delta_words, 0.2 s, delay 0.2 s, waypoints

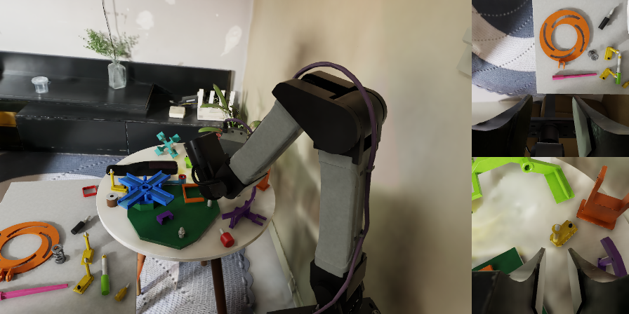R 41 514 671, 24 37 90, 97 -3 -25, 25. L -427 323 457, -9 91 41, 98 0 21, 47. Camera 560, 6 55 83, 99 -11 0

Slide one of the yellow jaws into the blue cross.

R right 4 down 7 away 16 tipaway 1 tipleft 1 L right 0 tipaway 0 open 1
